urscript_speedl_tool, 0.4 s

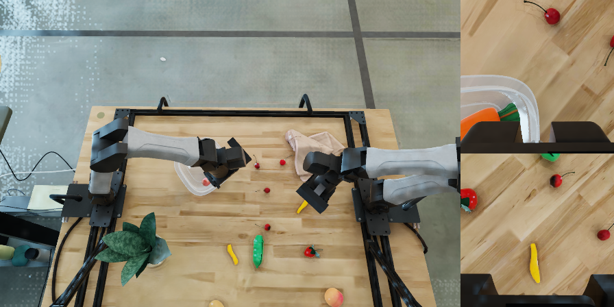R 267 962 297, -32 92 -23, -70 -7 71, 35. L -60 980 338, 19 97 14, 60 0 -80, 4. Camera 1035, -1 91 42, 100 1 0

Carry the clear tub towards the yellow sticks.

speedl(in_tool([0.000, 0.000, 0.000, 0.00, 0.00, 0.00]), a=5) # right
rq_move(137) # right
speedl(in_tool([-0.013, 0.199, -0.005, 0.01, 0.00, 0.02]), a=5) # left
rq_move(255) # left
